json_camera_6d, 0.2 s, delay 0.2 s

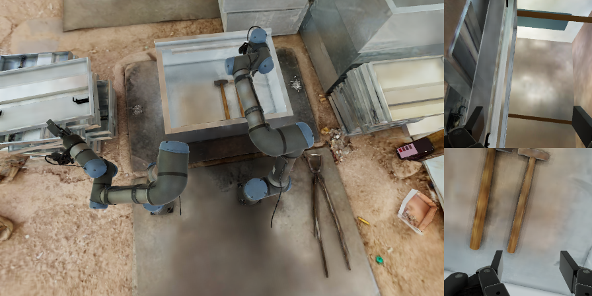R 155 -426 1246, -5 28 96, 91 -38 15, 60. L -747 -105 945, -73 -64 23, -6 -28 -96, 88. Camera 1374, 5 -31 -95
{"right": {"position": [0.155, -0.426, 1.246], "rotation": [-0.407, -0.882, 0.239, 0.912, -0.379, 0.155], "gripper": 0.060}, "left": {"position": [-0.747, -0.105, 0.945], "rotation": [-0.676, 0.718, -0.163, -0.062, -0.276, -0.959], "gripper": 0.088}}

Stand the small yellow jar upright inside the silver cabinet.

{"right": {"position": [0.289, -0.380, 1.238], "rotation": [-0.620, -0.754, 0.219, 0.784, -0.588, 0.196], "gripper": 0.070}, "left": {"position": [-0.747, -0.105, 0.945], "rotation": [-0.676, 0.719, -0.162, -0.062, -0.275, -0.960], "gripper": 0.088}}
